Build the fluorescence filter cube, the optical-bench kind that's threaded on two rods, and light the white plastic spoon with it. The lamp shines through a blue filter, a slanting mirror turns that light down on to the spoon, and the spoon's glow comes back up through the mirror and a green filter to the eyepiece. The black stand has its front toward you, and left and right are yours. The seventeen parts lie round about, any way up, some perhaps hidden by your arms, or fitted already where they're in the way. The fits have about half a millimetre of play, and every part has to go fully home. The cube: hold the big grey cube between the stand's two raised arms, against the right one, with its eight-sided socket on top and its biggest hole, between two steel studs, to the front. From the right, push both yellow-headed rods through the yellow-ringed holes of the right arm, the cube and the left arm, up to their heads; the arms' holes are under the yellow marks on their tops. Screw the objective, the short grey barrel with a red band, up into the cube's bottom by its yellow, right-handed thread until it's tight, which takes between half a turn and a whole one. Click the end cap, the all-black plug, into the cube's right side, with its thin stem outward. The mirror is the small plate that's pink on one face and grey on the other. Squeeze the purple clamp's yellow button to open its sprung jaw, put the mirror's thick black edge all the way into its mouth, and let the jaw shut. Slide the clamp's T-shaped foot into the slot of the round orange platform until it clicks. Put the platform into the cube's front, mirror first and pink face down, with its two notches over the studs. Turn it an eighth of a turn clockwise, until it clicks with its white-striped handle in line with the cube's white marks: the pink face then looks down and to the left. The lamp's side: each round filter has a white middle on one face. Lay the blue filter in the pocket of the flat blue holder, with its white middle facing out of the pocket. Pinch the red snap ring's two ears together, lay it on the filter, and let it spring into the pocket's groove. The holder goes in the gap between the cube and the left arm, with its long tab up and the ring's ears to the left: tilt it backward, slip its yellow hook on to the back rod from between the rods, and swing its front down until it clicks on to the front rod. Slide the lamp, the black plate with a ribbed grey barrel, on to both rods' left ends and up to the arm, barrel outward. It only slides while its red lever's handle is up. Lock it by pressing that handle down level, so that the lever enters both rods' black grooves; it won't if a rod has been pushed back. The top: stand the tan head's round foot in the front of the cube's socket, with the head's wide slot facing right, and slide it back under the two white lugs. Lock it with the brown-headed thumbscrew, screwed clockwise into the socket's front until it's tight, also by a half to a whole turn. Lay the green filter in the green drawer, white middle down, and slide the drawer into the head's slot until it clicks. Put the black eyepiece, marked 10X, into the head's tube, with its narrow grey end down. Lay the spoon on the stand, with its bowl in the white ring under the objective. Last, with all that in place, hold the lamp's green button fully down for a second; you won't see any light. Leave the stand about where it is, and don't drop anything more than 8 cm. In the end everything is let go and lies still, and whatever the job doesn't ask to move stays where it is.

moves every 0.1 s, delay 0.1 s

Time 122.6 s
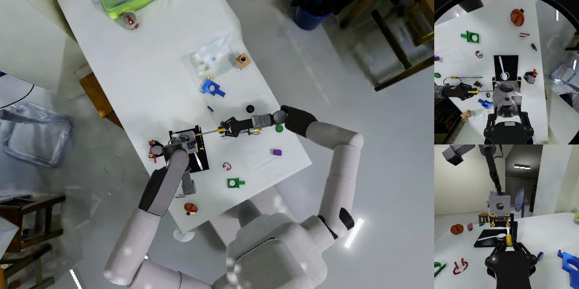C587 R506798282402500479479500598015e617743264 L472768267494597524402499479056e444688180

R509500502
R509500502
R509500502
R508500502e507503495
R508500502e507503495
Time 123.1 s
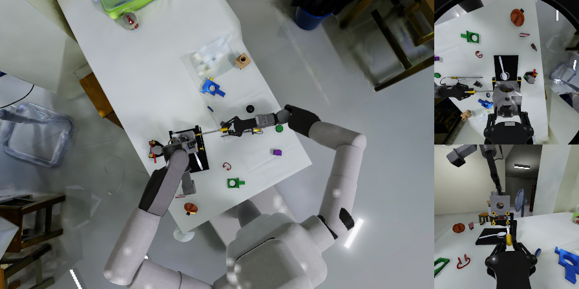C587 R510798283402501479479500598015e619742263 L472768267494597524402499479056e444688180

R509500502
R509501502
R509501502
R509500502
R509500502
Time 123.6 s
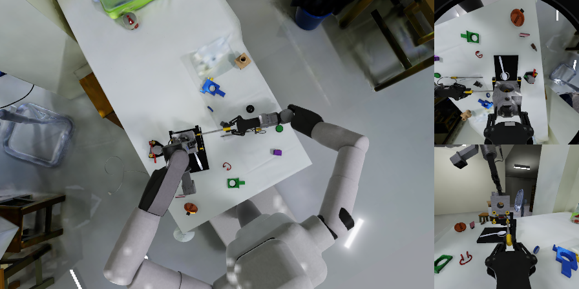C587 R513798284402500479479501598015e622742262 L472768267494597524402499479056e444688180

R509501502
R509501502
R509501502
R510501502
R510501502
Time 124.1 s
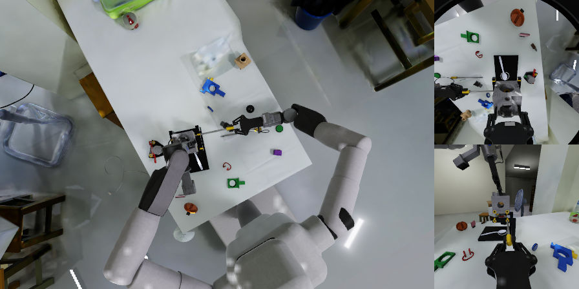C587 R517798284402500479479501598015e623742261 L472768267494597524402499479056e444688180

R509501502
R509501502
R509501502
R510501502
R509501502e507503495
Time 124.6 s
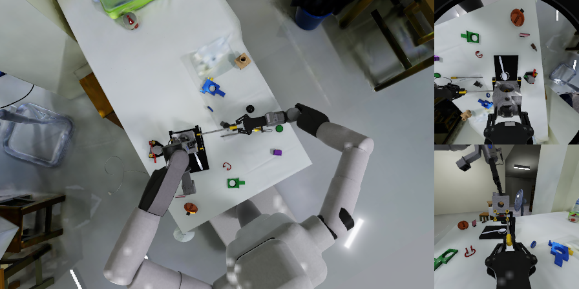C587 R520797285402500479479501598015e625741261 L472768267494597524402499479056e444688180

R509501502e507503495
R510501502
R510501502
R509501502
R506501502
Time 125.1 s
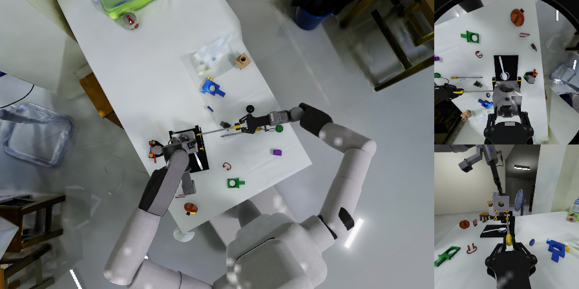C587 R524797286402500479479500598015e627742259 L472768267494597524402499479056e444688180

R504501501
R503501501
R502501501
R502501500
R502501500
R502501501
R502501501
R502501500
R502501500
R502501501
R502501501
R502501500
R502501500
R502501501
R502501501
R502501500
R502501500
R502501501
R502501501
R501501500
R501501500
R502501501
R502501500
R501501500
R502501500 L500508500
R502501500 L500514500
R502501500 L502517499
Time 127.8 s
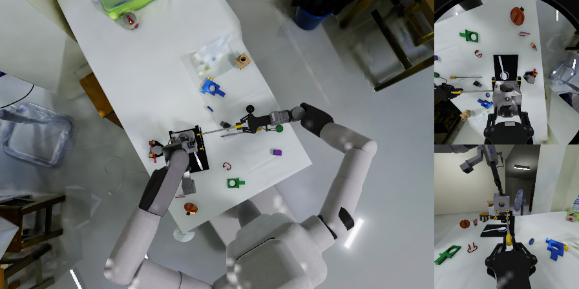C587 R525797286402500479479500598015e627742259 L471770268494597525402499479056e444689180

R501501500 L501514499
R501501501 L501512499
R501501500 L501510499
L501508499500501500490
L503507499
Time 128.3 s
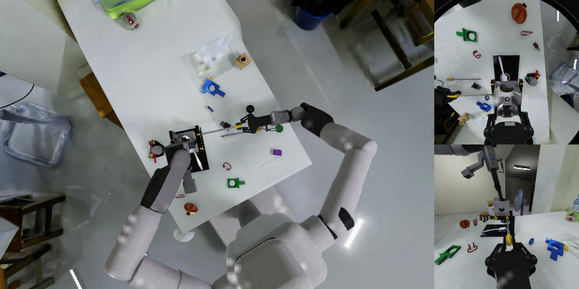C587 R525797286402500479479500598015e627742259 L472775268494597525402499480056e444692181

L505506500
L505506500
L503504500
L501502499
hold
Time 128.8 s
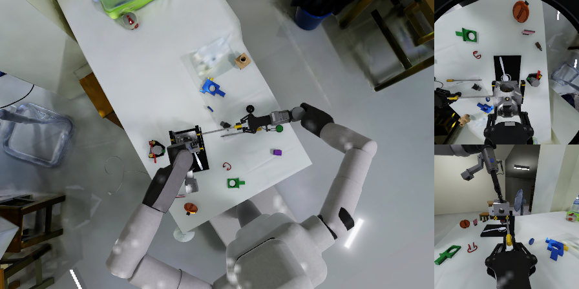C587 R525797286402500479479500598015e627742259 L473777268494597525402499480056e444693182

hold
R501501500 L500501499
R501501499500501501490 L500502499499500500490
hold
hold
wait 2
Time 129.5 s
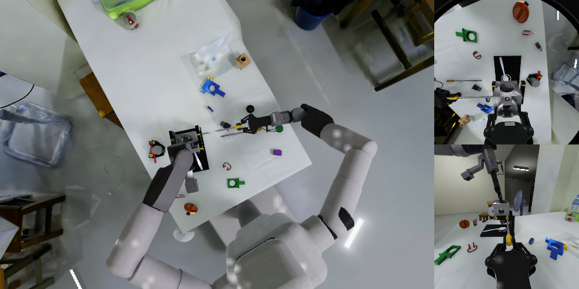C587 R525798286402499480480500598015e628742259 L473778268494597524402499480056e444693183

R497500500
R494500499
R492500498
R491500498
R494499499
R493499499
R492499499
